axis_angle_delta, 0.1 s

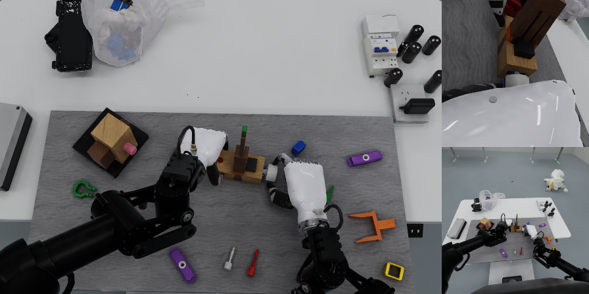R 447 -101 51, 44 71 -55, 88 -20 44, 37, tips -56 110 186, -62 171 204, -63 120 151, -83 124 141, -103 129 132. L 467 5 70, -6 -49 -87, 99 -13 0, 50, tips 36 105 188, 38 188 198, 43 127 147, 64 131 139, 85 135 132. Camera 150 3 977, 36 1 -93, 2 -100 0

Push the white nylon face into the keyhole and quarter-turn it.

right position: 0.0 0.8 -0.1; rotation: -0.42 0.23 0.88 0.4; gripper: 0.0; thumb: 0.0 0.0 0.0; index: 0.0 0.0 0.0; middle: 0.0 0.0 0.0
left position: 0.0 0.0 0.0; rotation: 0.84 0.24 0.49 0.2; gripper: 0.1; thumb: 0.0 0.0 0.0; middle: 0.0 0.0 0.0
